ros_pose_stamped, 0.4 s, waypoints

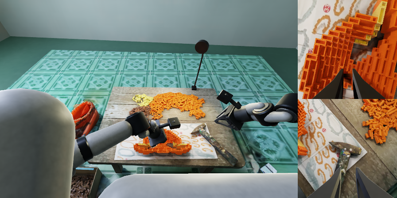R 436 -228 135, 38 45 -81, 76 -65 0, 20. L 398 3 36, 9 -43 -90, -98 -22 0, 12. Base. Camera 66 58 641, 70 1 -71, 0 -100 -1
right_pose: {position: {x: 0.4359, y: -0.2284, z: 0.1351}, orientation: {x: -0.864, y: -0.399, z: -0.279, w: 0.130}}
right_gripper: {position: 0.0204}
left_pose: {position: {x: 0.3977, y: 0.0028, z: 0.0364}, orientation: {x: 0.760, y: -0.610, z: 0.175, w: 0.141}}
left_gripper: {position: 0.0123}
base: {forward: 0.0000, left: 0.0000, turn_left: 0.000}

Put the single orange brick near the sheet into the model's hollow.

right_gripper: {position: 0.0208}
left_pose: {position: {x: 0.3972, y: 0.0019, z: 0.0323}, orientation: {x: 0.758, y: -0.612, z: 0.178, w: 0.141}}
left_gripper: {position: 0.0215}
